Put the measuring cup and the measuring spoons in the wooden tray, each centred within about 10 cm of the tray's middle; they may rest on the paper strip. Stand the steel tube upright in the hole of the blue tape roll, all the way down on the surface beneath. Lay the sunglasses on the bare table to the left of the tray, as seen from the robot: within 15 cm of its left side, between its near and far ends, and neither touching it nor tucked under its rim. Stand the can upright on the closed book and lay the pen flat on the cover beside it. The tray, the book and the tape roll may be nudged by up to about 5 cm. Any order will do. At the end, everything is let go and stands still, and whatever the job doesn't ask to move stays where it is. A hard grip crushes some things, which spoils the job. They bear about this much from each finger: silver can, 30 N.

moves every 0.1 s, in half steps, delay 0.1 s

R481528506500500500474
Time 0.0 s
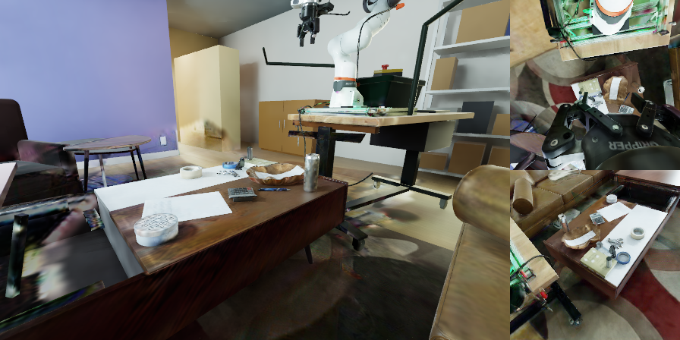C515 R565427569501599511539510408088e673353612

R462558513498498501474
R434596523498498501477
R417624534497496499488
R405638541
R401644543498494496500
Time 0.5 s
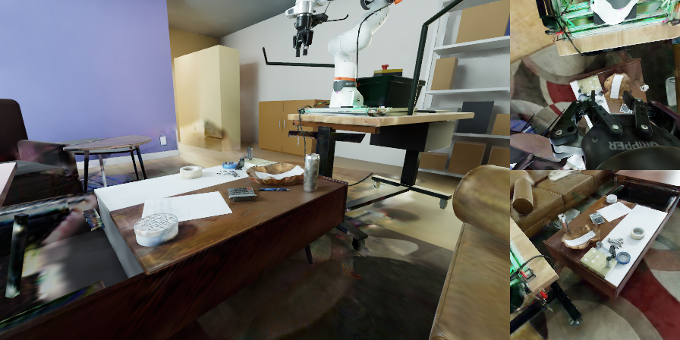C515 R557440570500600509539508408062e666348609

R397646544499494498500
R397646544499494498500
R395648545499494498500
R395648545501492497500
R392648547501492497500
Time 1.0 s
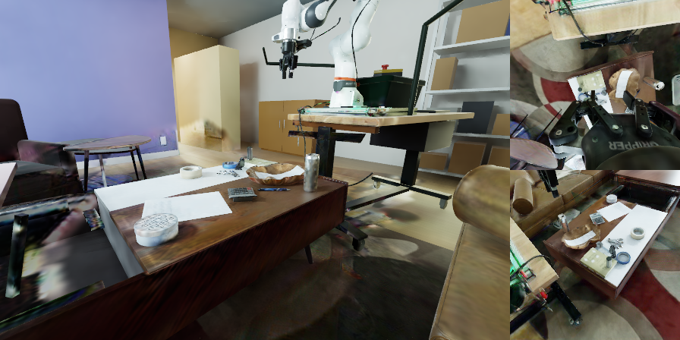C515 R541466576499600505541505409062e638336599

R386650549501492497500
R385652547501494497500
R384654543499494498500
R383656542499494498500
R383658542499492498500
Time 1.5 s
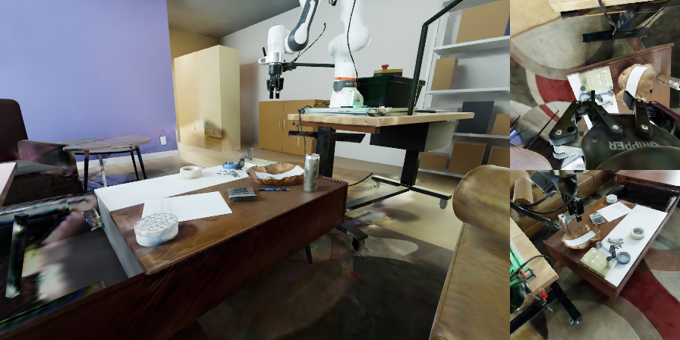C515 R525491583500600504544503410062e600338587

R382660540497492499500
R383660537498492501500
R385660536496494502500
R386660534494494502500
R389662530493496503500
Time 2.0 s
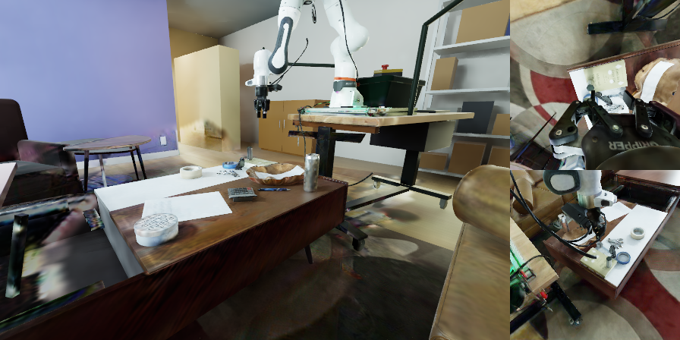C515 R508518590502600504547502412062e568357583

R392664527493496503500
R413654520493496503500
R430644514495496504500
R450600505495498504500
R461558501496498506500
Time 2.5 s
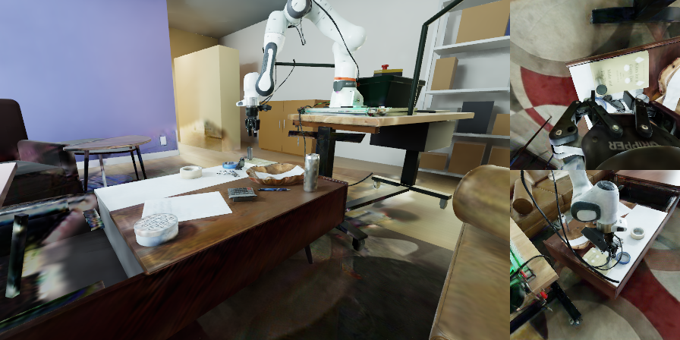C515 R496545595503600501549500413062e551381588

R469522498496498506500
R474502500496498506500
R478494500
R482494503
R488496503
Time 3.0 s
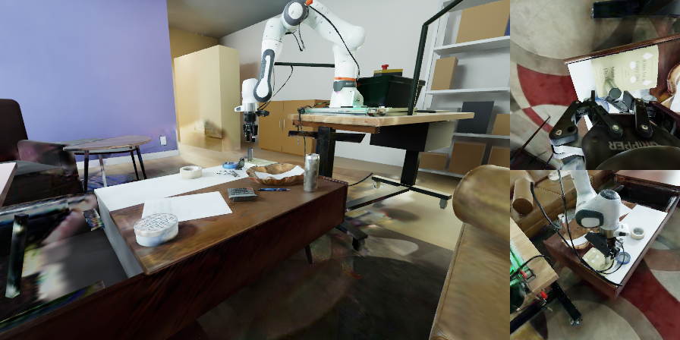C515 R493550594502600501549500413062e548387589

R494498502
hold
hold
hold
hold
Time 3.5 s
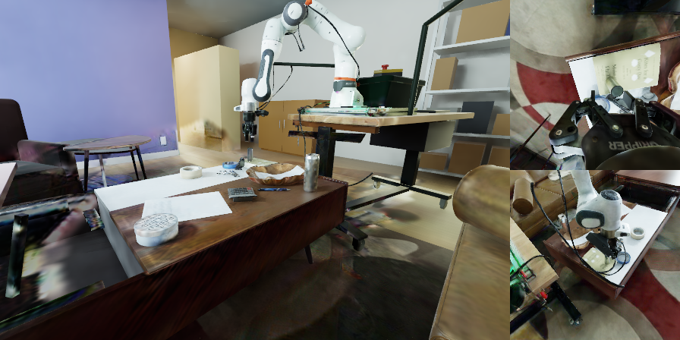C515 R492550595500600499550499413062e548388590

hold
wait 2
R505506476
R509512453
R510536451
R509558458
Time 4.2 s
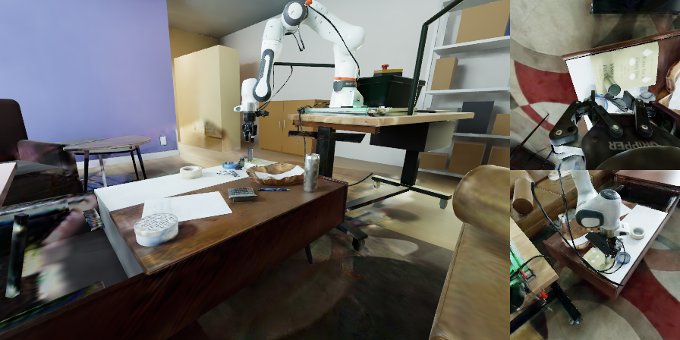C515 R492550591500600499550499414062e547389589

R505574476
R498582490504506500500
R491570499504506500500
R487556499503506501500
R485538500503506501500
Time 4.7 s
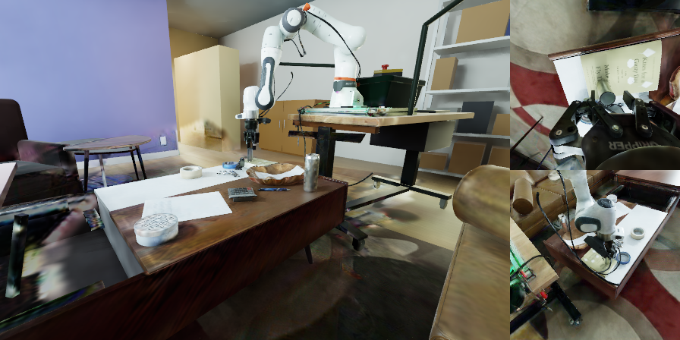C515 R495561587501600499551499414062e545397586

R487524499503506501500
R487514499503506501500
R489508500503506501500
R491504499
R493504499
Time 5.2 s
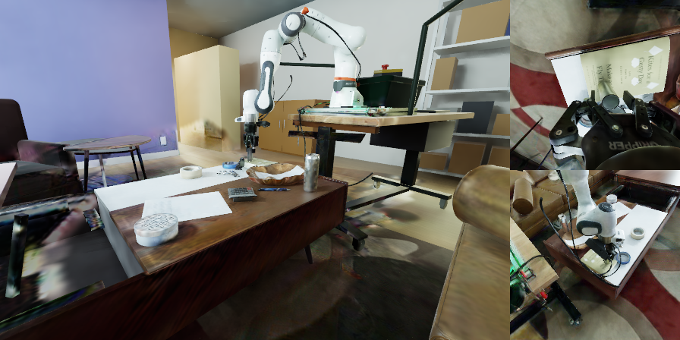C515 R494565587501600499551499414062e544401586

R494504500
R496504500
R498504501502502499460
R499502503502500499460
R499502503502498499460
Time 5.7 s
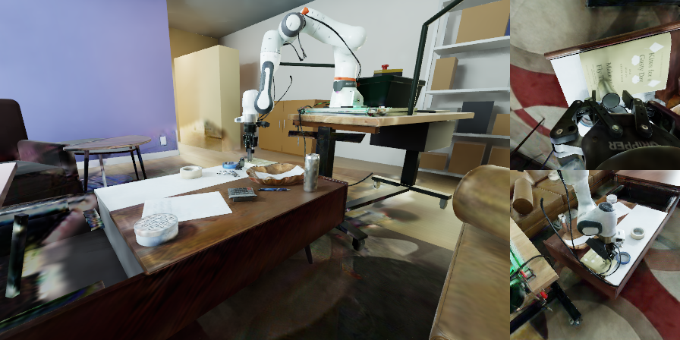C515 R493565587500600499549499413054e544401586

R501500502502498499460
R501500502502498499462
R503500501500498500466
R503500501500500500466
R503500501499500498466
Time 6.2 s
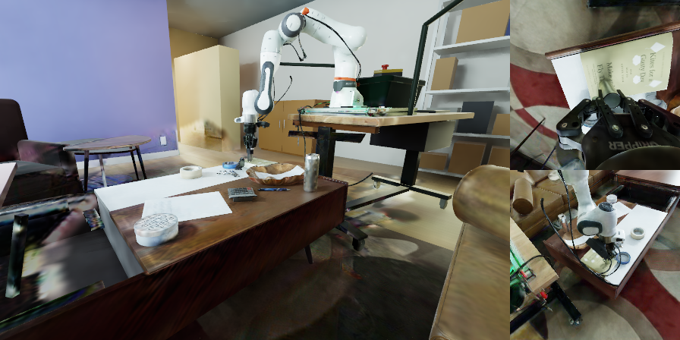C515 R493566587500600500549500413034e544402585

hold
R503478501
R503458501
R488416498
R476376495
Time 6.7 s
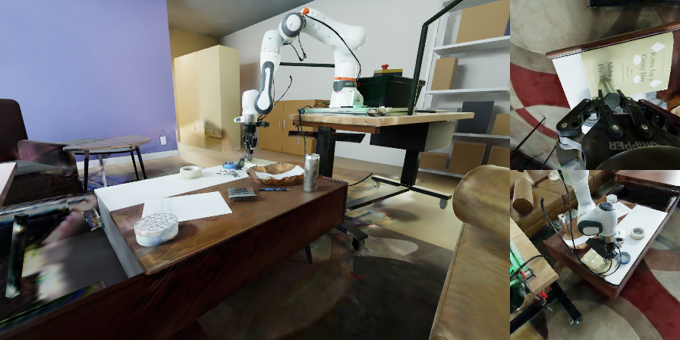C515 R492565587499600501549501413034e544401585

R437372485
R408384475
R384440470
R370496467
R392570473
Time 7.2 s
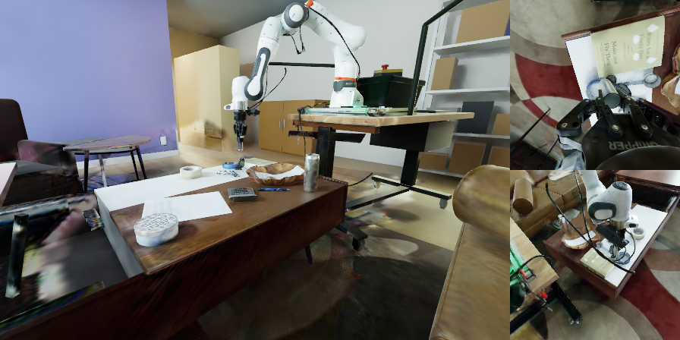C515 R476547585499600500549500413034e546394584

R414630479
R448650489
R467648494
R476608495
R476568495
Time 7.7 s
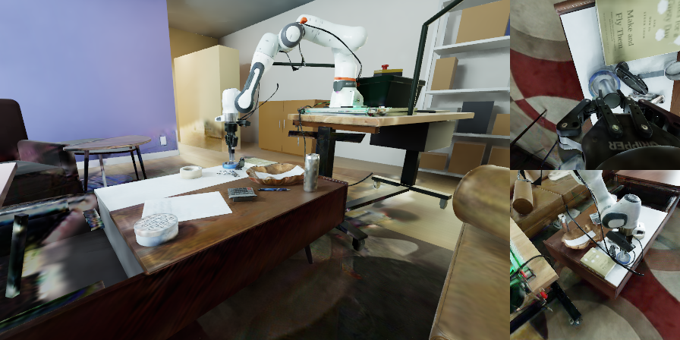C515 R466566582501600500549500413034e543414583

R475534493
R478514494
R484502493
R491500495
R496500495
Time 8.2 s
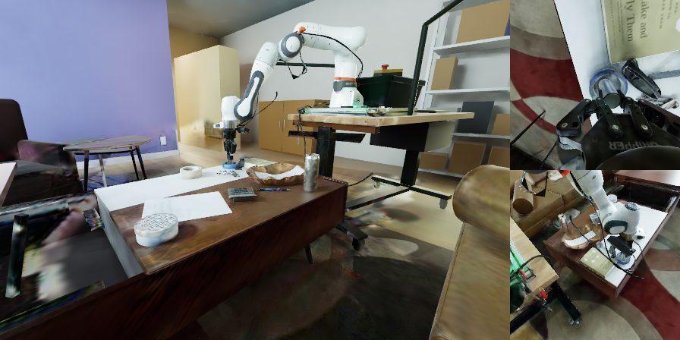C515 R463573582500600501549501413034e544424583

R498500496
R498500496
hold
hold
hold
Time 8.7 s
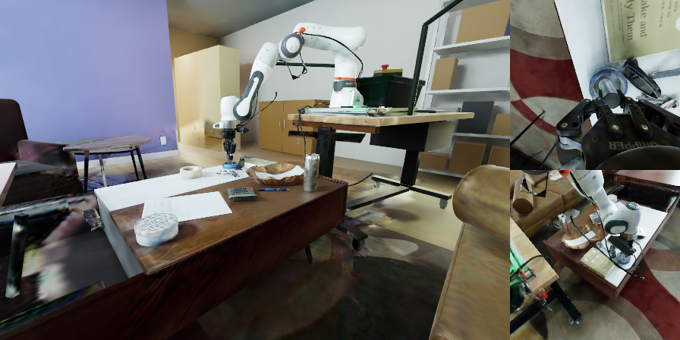C515 R463573582501600500549500413034e544425583

hold
hold
hold
R500500500500500500522
R499498498500500500522
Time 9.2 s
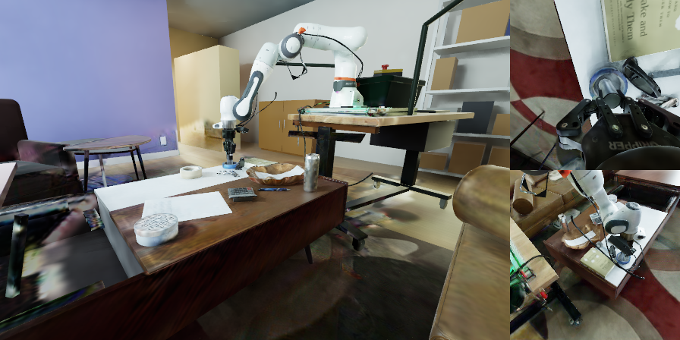C515 R463573582501600500549500413034e544425583

R499498498500500500522
R502498499500500500515
R502478499500500500505
R502456499
R511412489
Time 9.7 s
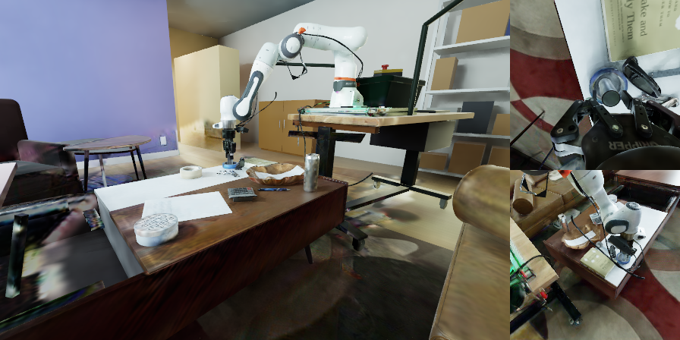C515 R462573582501600500549500413056e544424583

R524370479
R561358449499500498532
R596360424499500498532
R629388399499500498529
R650414386500500500520
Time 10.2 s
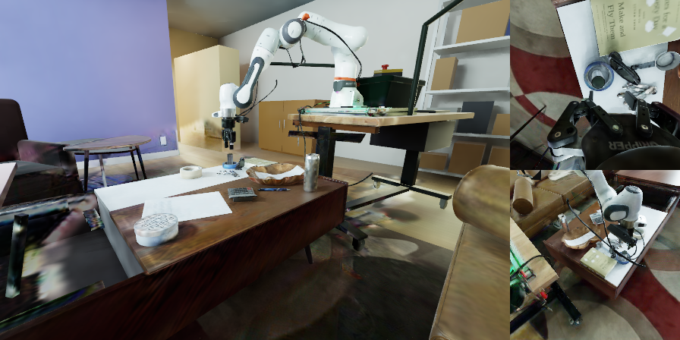C515 R464556574500600500549500413073e544408579

R659436383500500500510
R658450385
R653454388
R645456391
R642456392
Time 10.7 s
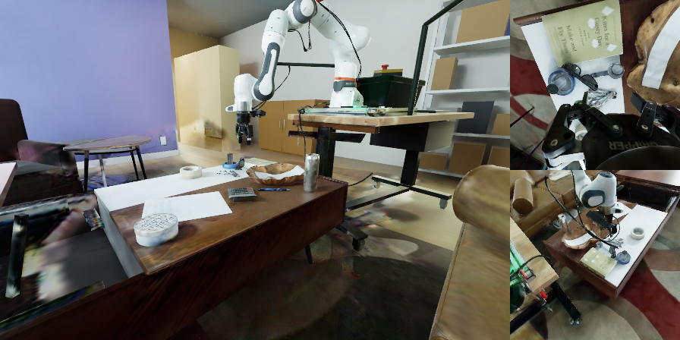C515 R489550550502600500550499414088e551391565

R637456392
R635456393
R633456393
R632456394
R630458395
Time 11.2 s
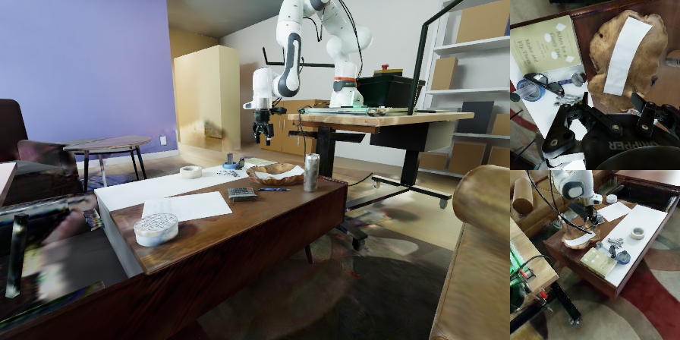C515 R512546526502600501550499414088e561384550

R628458396
R626460396
R624460397
R622460398
R621462399500504504500
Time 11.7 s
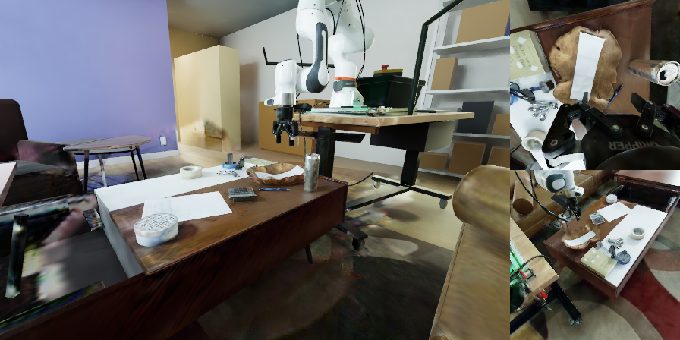C515 R536543502503600501550499414088e575380536

R617464400
R605472414
R591478426
R554482458
R523484486
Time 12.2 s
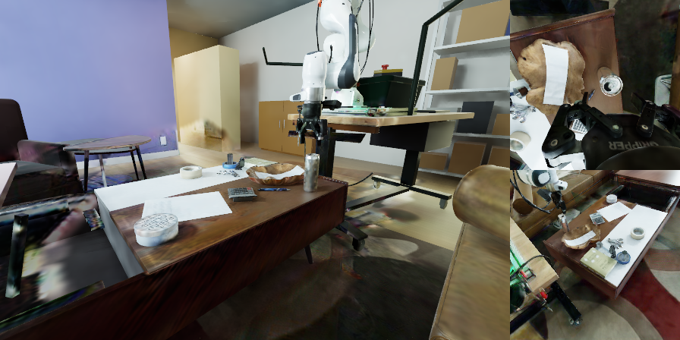C515 R558540481501600500550500413088e591378526

R500488506
R493488514
R495488513
R502490510
R503490507
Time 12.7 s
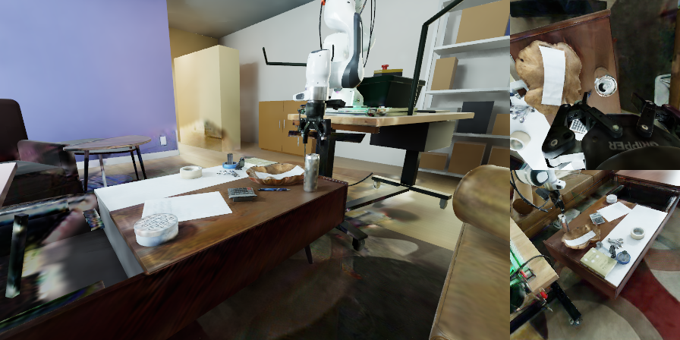C515 R558540480500600501549500413088e593378525

R504490505
R504490505
R505492507
R505496507
R502498506
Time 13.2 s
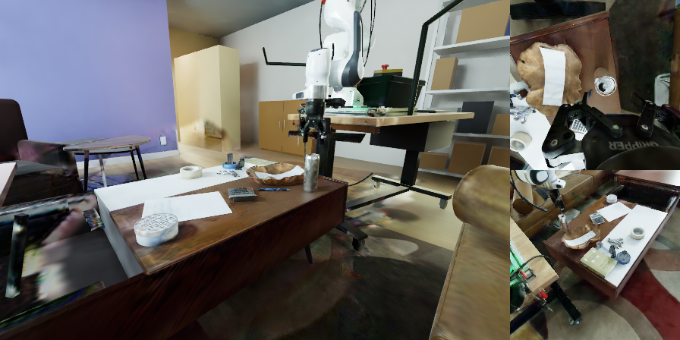C515 R559538480501600501548500412088e594377526

hold
hold
hold
hold
R499526498
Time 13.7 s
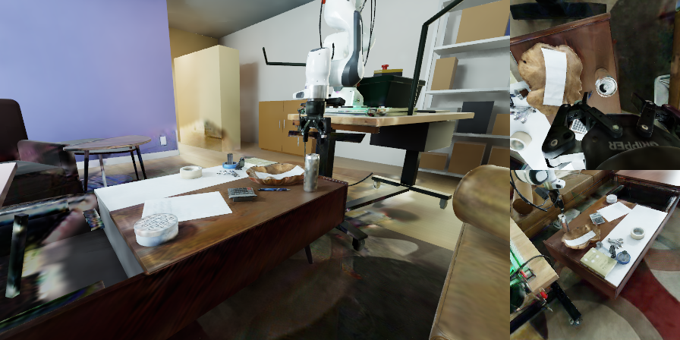C515 R559538481501600501549500413088e594377526

R498550496499498503500
R498576496
R497596493
R492598486
R489592483
R487574479
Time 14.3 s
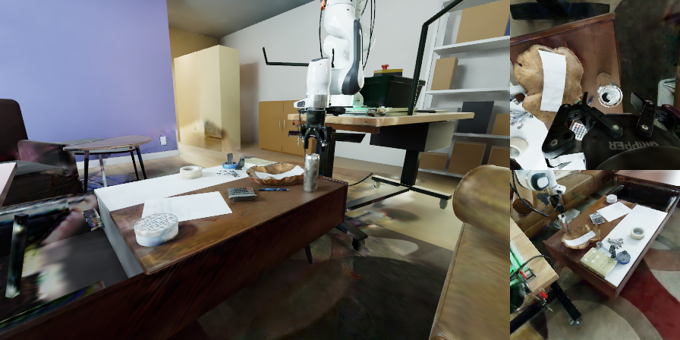C515 R561547483501600503550502414088e593383523

R487556479494502502500
R487538479494502500500
R487526479494502500500
R488520481494502500466
R489520485494502502466
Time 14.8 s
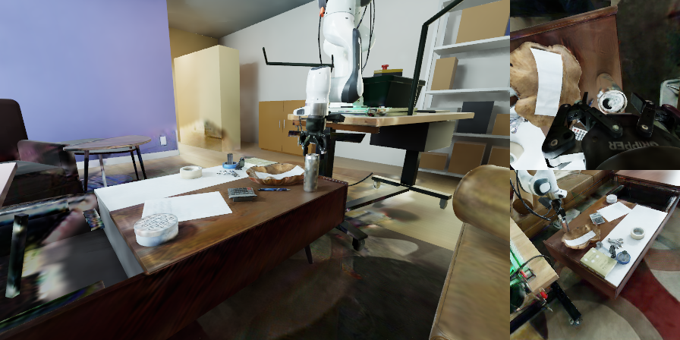C515 R560553482501600503550502413086e591389521

R492520486494502502469
R494520490496502502479
R495516493498500501489
R496510495
R497508499
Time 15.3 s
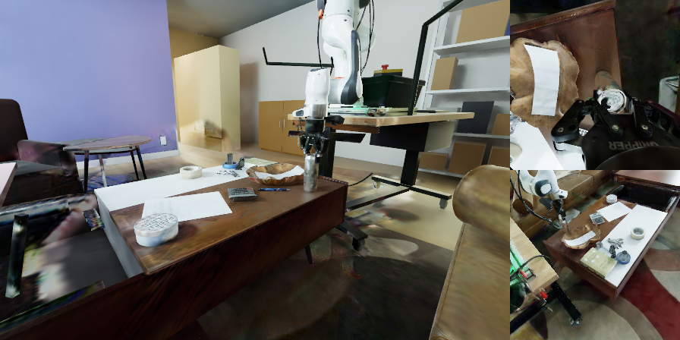C515 R559555480500600500549500413054e590391521

R501508502
R502508504
R502508504
R502506504
R502506504
R502506506
R502504506
R502504506
R502504504
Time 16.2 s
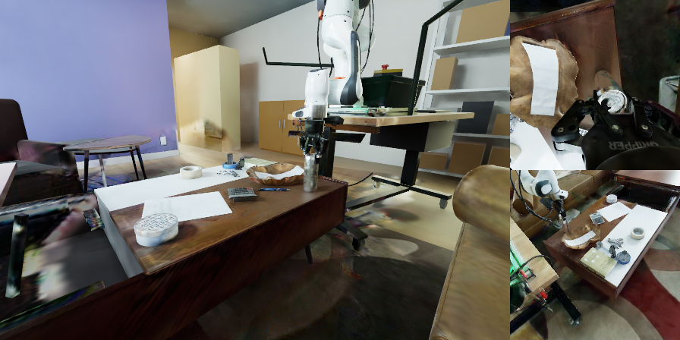C515 R559555480500600500549500413054e590390521

R502502504
R502502504
R502502504
R502502504
R502502504
R502502504
R502502504
R502502504
R502502504
R502480504
R502458504
R496408512
R492360523
R475340566
R463336610
R454370655505500496500
R446404680504500494500
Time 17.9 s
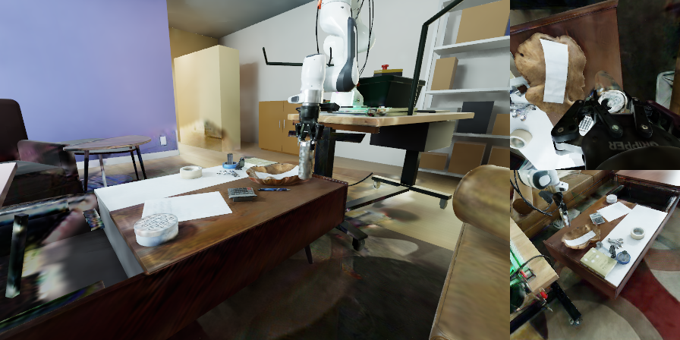C515 R552540485498600498549500413054e589379527

R446438689504498494500
R446458680
R447470671
R447476665
R446476658
